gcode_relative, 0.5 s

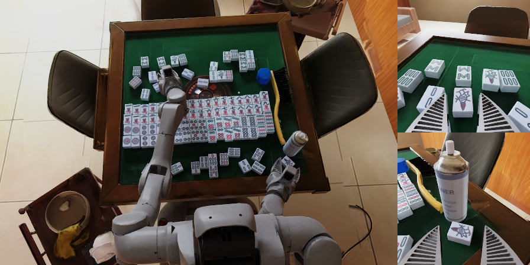R 285 -327 65, 63 -47 -62, -60 -80 0, 72. L 783 165 41, 79 19 -58, 24 -97 0, 54. Camera -36 54 1284, 38 -2 -93, -7 -100 -1

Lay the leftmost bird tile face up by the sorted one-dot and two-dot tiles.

T1 G91 G1 X0.0 Y0.0 Z0.0 A0.0 B0.0 C0.0 S71.7
T2 G91 G1 X7.5 Y2.6 Z-8.5 A-0.3 B-0.2 C0.5 S54.5
